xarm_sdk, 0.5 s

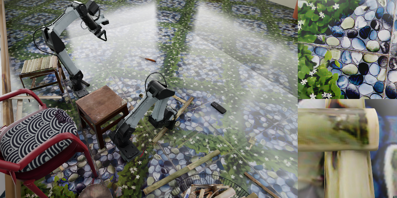R 397 -269 13, 71 16 -69, 21 -98 0, 56. L 272 333 461, 46 0 -89, -1 -100 -1, 98. Camera -249 -813 1072, 45 55 -71, 77 -63 0
right.set_servo_cartesian([396.8, -269.1, 13.5, -180.0, -46.6, 12.4])
right.set_gripper_position(483)
left.set_servo_cartesian([272.4, 333.0, 461.5, -179.7, -27.3, -1.0])
left.set_gripper_position(850)

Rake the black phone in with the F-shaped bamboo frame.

right.set_servo_cartesian([396.7, -269.5, 20.6, -180.1, -46.6, 12.4])
right.set_gripper_position(0)
